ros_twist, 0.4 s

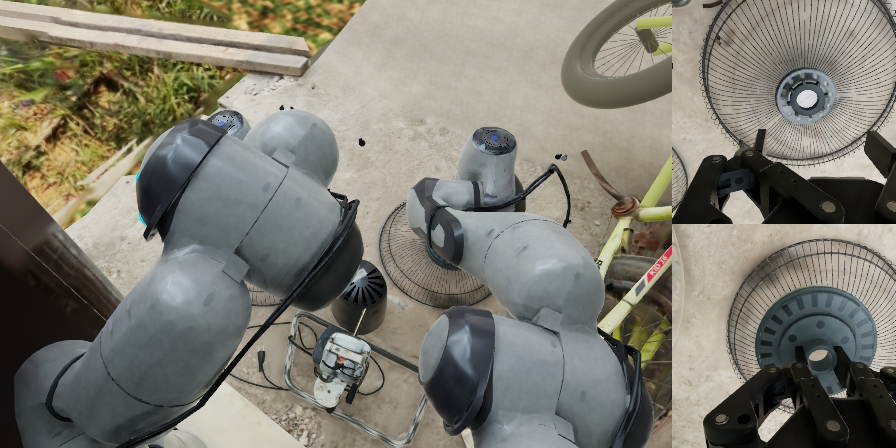R 684 49 146, 3 -1 -100, 1 100 -1, 30. L 487 425 153, 12 2 -99, -14 99 0, 88. Camera 96 -53 1141, 41 29 -87, 58 -82 0

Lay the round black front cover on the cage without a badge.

right_twist: {linear: {x: 0.032, y: 0.012, z: -0.006}, angular: {x: 0.00, y: -0.03, z: 0.18}}
right_gripper: {position: 0.000}
left_twist: {linear: {x: -0.001, y: 0.000, z: 0.001}, angular: {x: 0.00, y: 0.00, z: 0.00}}
left_gripper: {position: 0.088}
